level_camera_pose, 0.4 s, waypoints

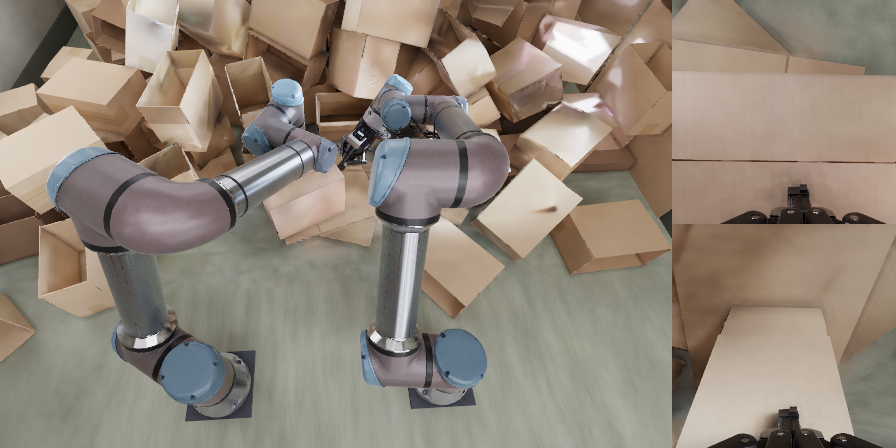R 6 896 759, -54 79 -29, 46 -1 -89, 0. L -138 871 734, -4 100 8, -89 0 -46, 0. Camera 1119, -1 86 52, 100 1 0
R502724440446579471546499411000 L465718434496600508411500454000

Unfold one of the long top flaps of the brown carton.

R501724440446579471546500411000 L465719434496600508411500454000
